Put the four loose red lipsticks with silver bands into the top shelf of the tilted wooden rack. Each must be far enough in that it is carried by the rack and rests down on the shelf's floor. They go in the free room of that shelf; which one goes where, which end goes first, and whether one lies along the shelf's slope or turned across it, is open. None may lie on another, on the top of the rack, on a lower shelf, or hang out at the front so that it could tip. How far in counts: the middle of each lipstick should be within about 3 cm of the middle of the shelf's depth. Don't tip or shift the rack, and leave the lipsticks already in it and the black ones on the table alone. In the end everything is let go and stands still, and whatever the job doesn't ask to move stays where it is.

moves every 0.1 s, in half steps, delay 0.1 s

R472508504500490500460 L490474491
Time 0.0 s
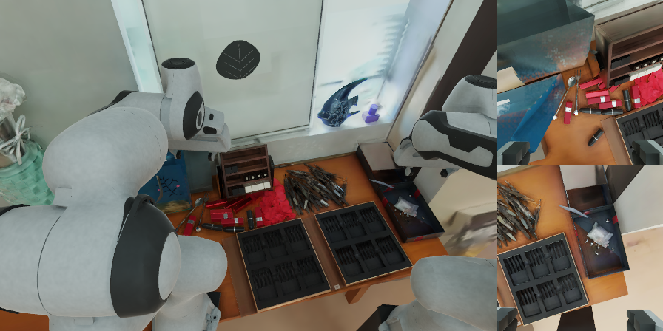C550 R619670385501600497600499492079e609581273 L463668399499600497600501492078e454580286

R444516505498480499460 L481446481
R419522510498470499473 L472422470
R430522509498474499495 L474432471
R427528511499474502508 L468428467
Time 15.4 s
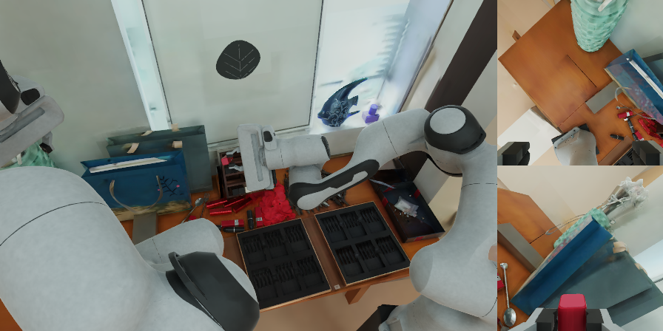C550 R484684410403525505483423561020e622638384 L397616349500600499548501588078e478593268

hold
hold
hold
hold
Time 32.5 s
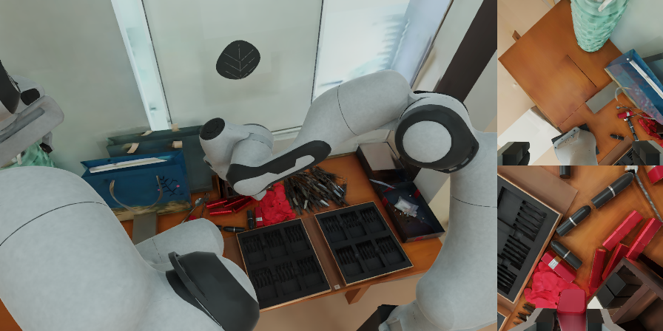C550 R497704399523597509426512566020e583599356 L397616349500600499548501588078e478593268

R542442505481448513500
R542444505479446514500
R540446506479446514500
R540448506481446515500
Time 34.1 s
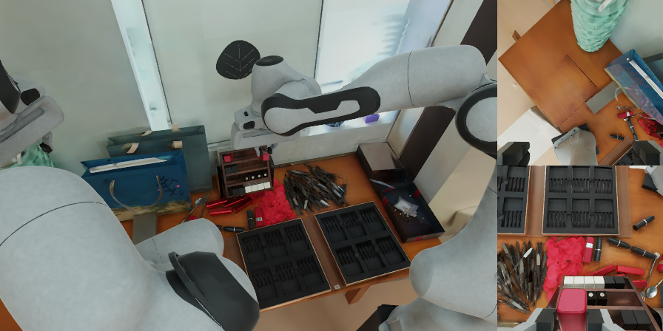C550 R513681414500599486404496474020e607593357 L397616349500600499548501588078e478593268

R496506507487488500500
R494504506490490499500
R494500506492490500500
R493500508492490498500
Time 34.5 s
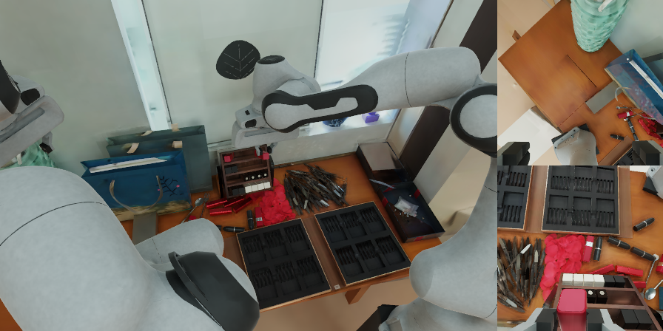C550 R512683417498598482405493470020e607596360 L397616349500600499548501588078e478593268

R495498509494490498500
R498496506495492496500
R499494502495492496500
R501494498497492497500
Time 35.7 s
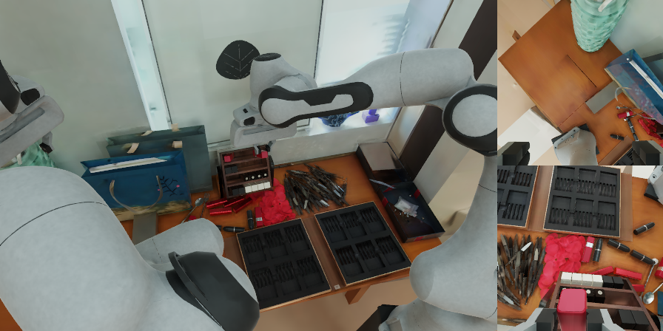C550 R512683418500598480406493466020e606598362 L397616349500600499548501588078e478593268

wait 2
R502500501505508485500
R504500499512514470500
R499504504510514474500
R492502506510510482500
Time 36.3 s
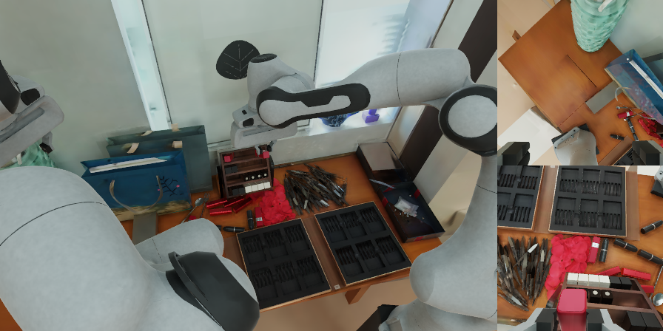C550 R513684419506598481405500468020e604598362 L397616349500600499548501588078e478593268

R493502508507508492500
R500504515504508495500
R501506517503508499500
R497510518501508498500
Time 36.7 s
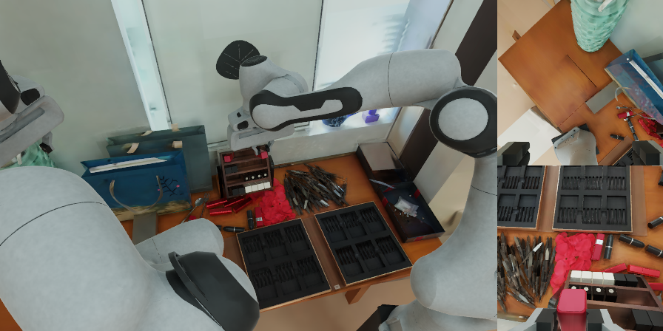C550 R512685420511598484405506469020e601599363 L397616349500600499548501588078e478593268

R493512515500506500500
R492512512
R490510512
R491510514
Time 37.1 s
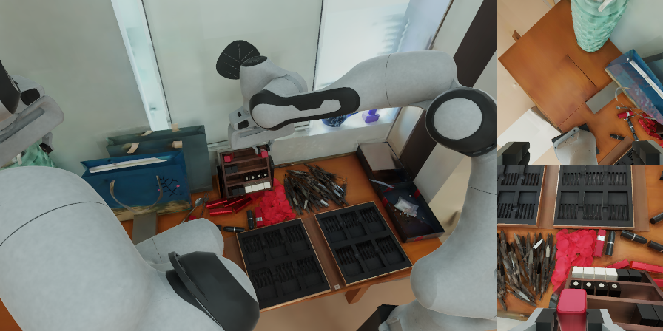C550 R512687422511598484405506470020e600601364 L397616349500600499548501588078e478593268

R491508516
R493510517
R493510517
R493510517
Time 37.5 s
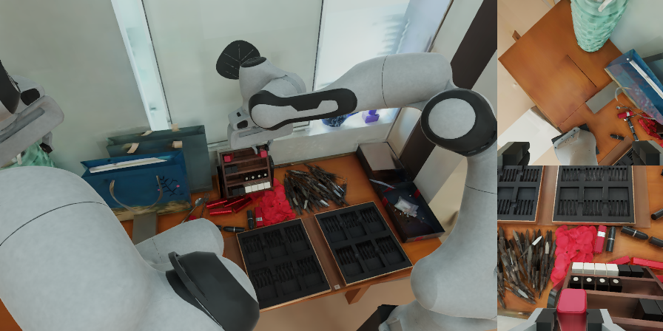C550 R511689424511598484405506470020e599603366 L397616349500600499548501588078e478593268

R491508516
R492504512
R492504512
R494506513
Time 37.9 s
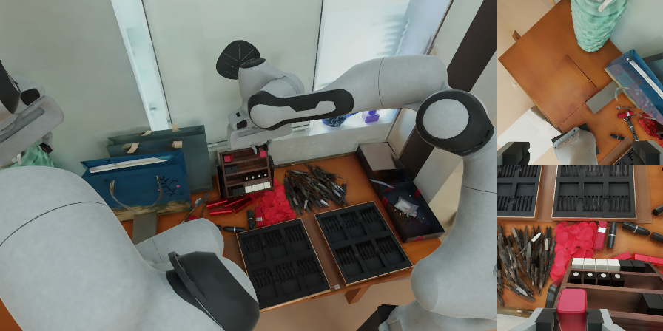C550 R511690426511598483405506470020e598604367 L397616349500600499548501588078e478593268

R493506515
R493508515
R493508517
R493508517
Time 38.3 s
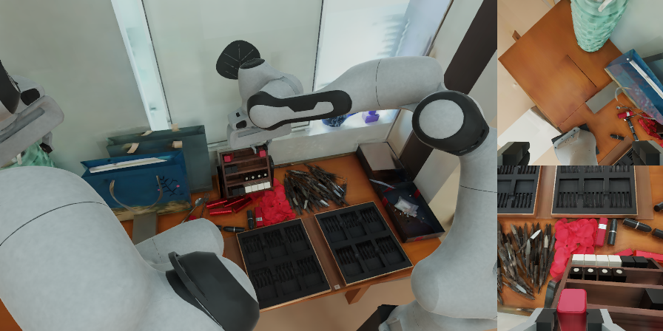C550 R511692428511598483405506471020e598606368 L397616349500600499548501588078e478593268

R495508517
R494504513
R495500509
R494496505
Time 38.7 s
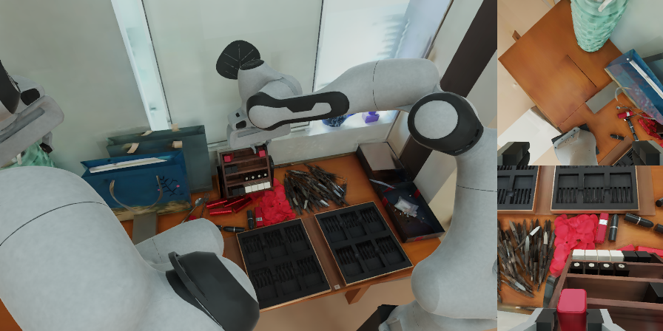C550 R511694430511598483404506471020e597608370 L397616349500600499548501588078e478593268

R495494503
R495494503
R497494503
R499496502
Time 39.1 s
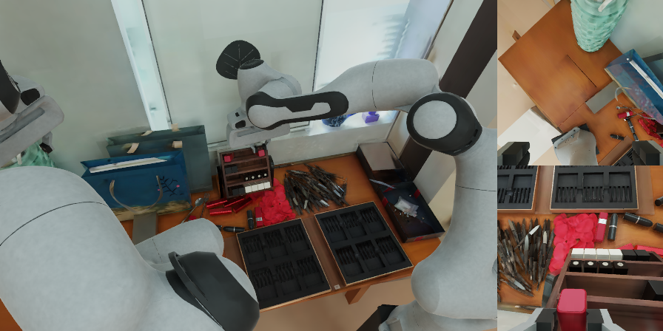C550 R510694430511598483404506471020e597608370 L397616349500600499548501588078e478593268

hold
hold
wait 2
R500500500501502498514
R500500500501502498510
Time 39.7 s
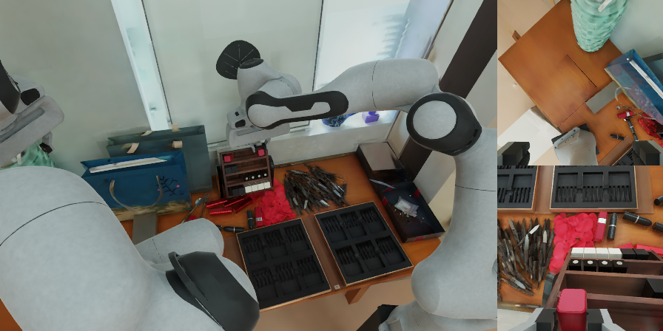C550 R510693430511598484404506471022e597608370 L397616349500600499548501588078e478593268

R500500500500502500506
hold
hold
hold
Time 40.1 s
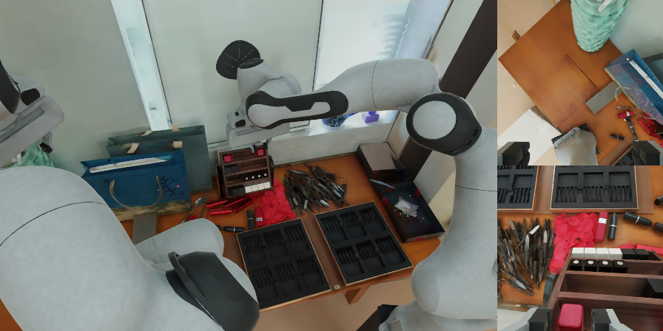C550 R510693430511598484404506471028e597608370 L397616349500600499548501588078e478593268

hold
R507472464
R516446430
R500454406508504502521
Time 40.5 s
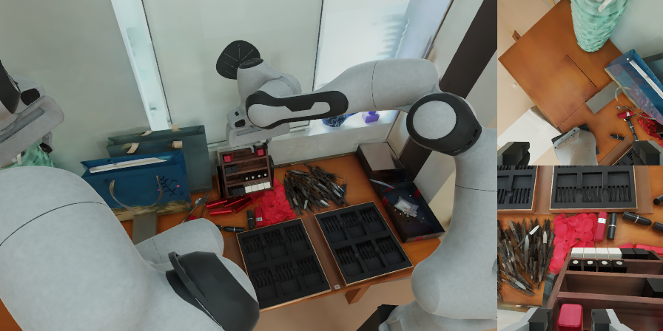C550 R510692430511598484404506472028e597607369 L397616349500600499548501588078e478593268

R487472393513508504521
R479496399517512505510
R470526409518514508500
R464542420520516510500
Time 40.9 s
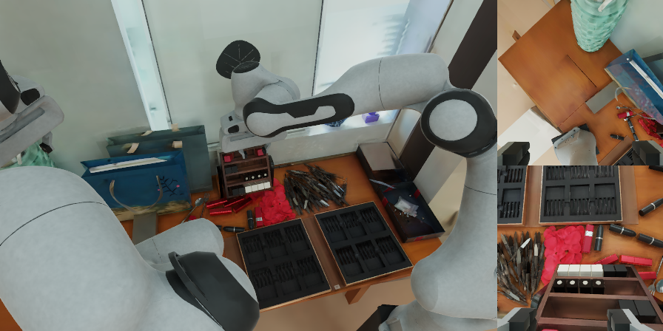C550 R505688418509599489403506476051e598601364 L397616349500600499548501588078e478593268

R459552430522516511500
R473540452518510508500
R470540455521510507500
R466540456523512507500
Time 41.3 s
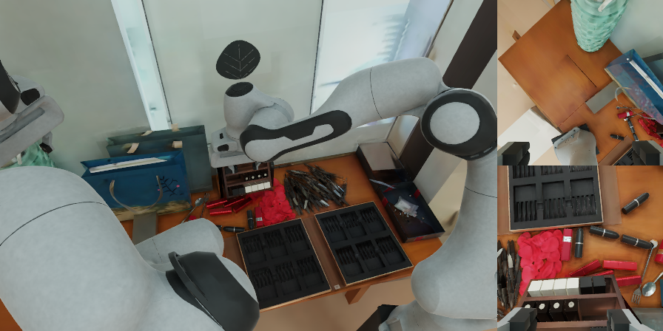C550 R496695408504600497401503484050e595599361 L397616349500600499548501588078e478593268

R457544451525514508500
R471534457519510506500
R468536454520510509500
R463538457522512509500
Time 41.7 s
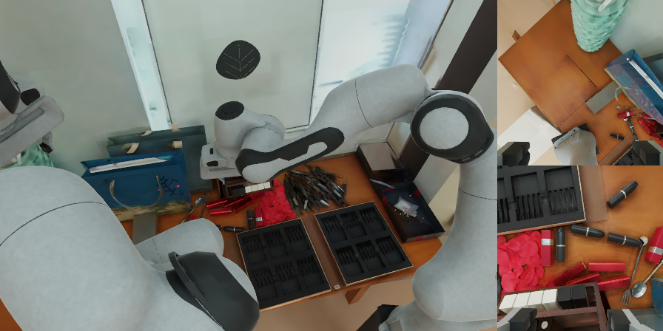C550 R489700401501600506401502490050e589600360 L397616349500600499548501588078e478593268

R456544453524514512500
R471534459518510508500
R466536456516510509500
R461538456518512510500
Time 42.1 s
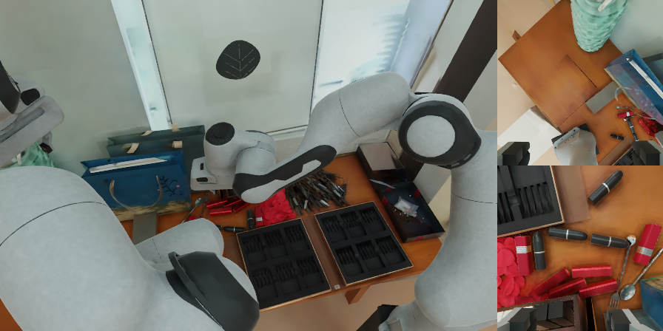C550 R482705396500599515400500496050e584600358 L397616349500600499548501588078e478593268

R452546453521514513500
R463540459513510511500
R457544457513510511500
R451546462513510512500
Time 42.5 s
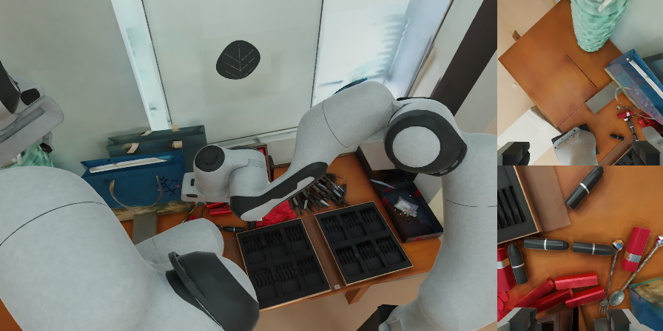C550 R475711388498597526400497503050e576602355 L397616349500600499548501588078e478593268

R441550461517512514500
R453542470511508512500e452524487
R445548474505506510500
R438552483503504509500
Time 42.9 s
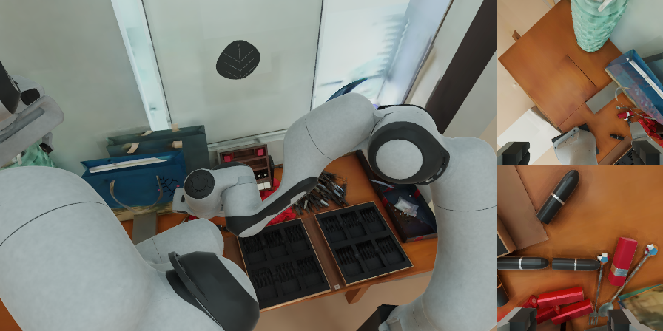C550 R469716383497594533400494507050e569605353 L397616349500600499548501588078e478593268

R432556489503504509500
R444550493502502507500
R447548494
R454542500
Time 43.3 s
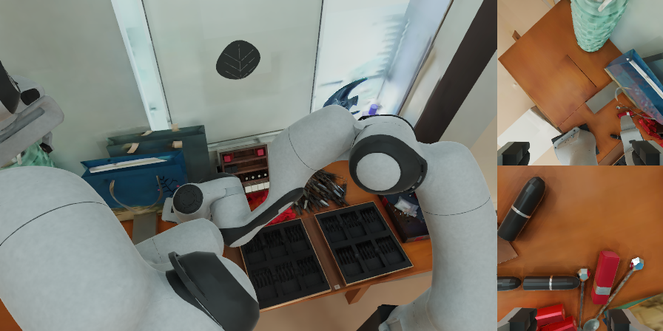C550 R460723380495593535401491509050e562612352 L397616349500600499548501588078e478593268

R457536503
R463532503
R470528503
R474524502
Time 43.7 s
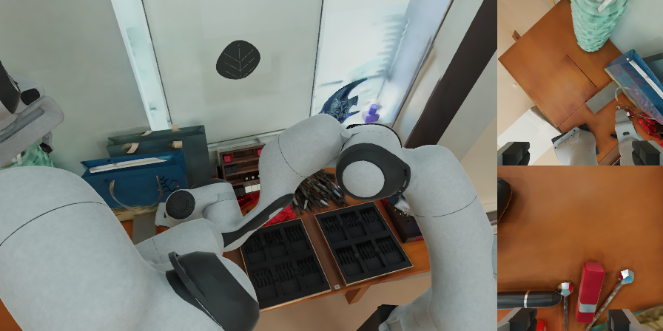C550 R456727379494594535401490509050e558617353 L397616349500600499548501588078e478593268

R478520504
R480518502
R480518502
R482518503
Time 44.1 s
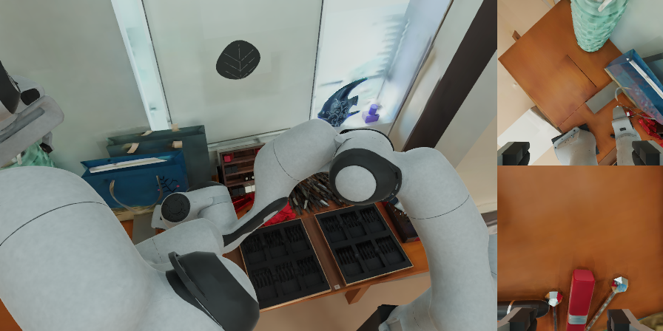C550 R452730379494594535401490509050e556620353 L397616349500600499548501588078e478593268

R487514502
R491510503
R494506505
R496504505
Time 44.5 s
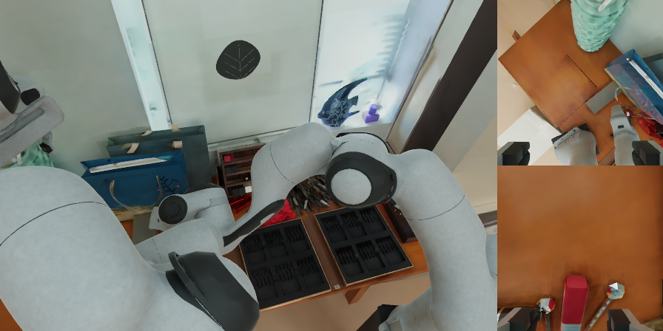C550 R451731379494594535401490509050e555622353 L397616349500600499548501588078e478593268

R499502504
R499502504
hold
hold
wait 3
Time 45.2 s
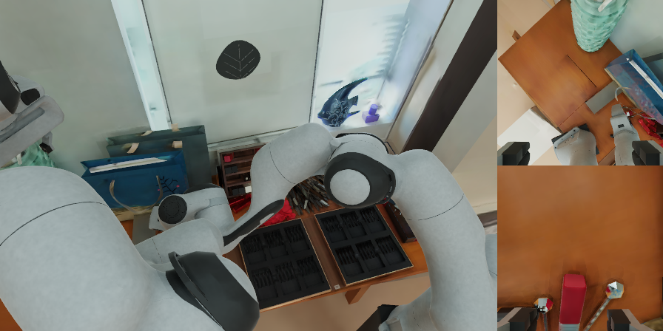C550 R451732380494593535401490509050e554623353 L397616349500600499548501588078e478593268

hold
R496508501
R491516501
R489518501
R492522500500500500495
R496522499500500500495
R498520499500500500492
